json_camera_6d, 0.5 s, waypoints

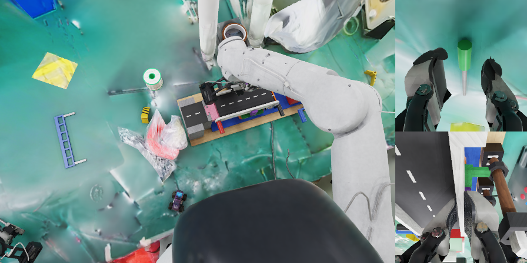R 137 -153 976, 13 18 97, -32 -92 21, 7. L -635 354 947, -18 6 98, -49 86 -14, 35. Camera 1044, 0 -22 -98
{"right": {"position": [0.137, -0.153, 0.976], "rotation": [-0.939, 0.336, 0.067, -0.315, -0.924, 0.215], "gripper": 0.007}, "left": {"position": [-0.635, 0.354, 0.947], "rotation": [0.856, 0.503, 0.123, -0.487, 0.862, -0.138], "gripper": 0.035}}

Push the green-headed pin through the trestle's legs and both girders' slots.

{"right": {"position": [0.137, -0.153, 0.976], "rotation": [-0.939, 0.336, 0.068, -0.315, -0.924, 0.215], "gripper": 0.000}, "left": {"position": [-0.639, 0.356, 0.974], "rotation": [0.856, 0.503, 0.122, -0.486, 0.862, -0.142], "gripper": 0.035}}
